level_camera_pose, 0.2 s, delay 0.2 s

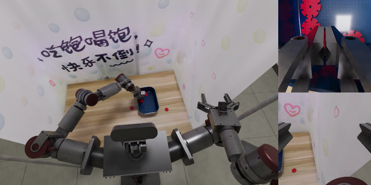R 325 602 316, 16 42 89, 98 -17 -10, 82. L 8 1146 589, 23 93 28, 12 25 -96, 2. Camera 1171, -1 88 48, 100 1 0
R581650329516542589598483490082 L502787397523593528512525404002

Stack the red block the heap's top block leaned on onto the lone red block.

L503787397524593528512525404002
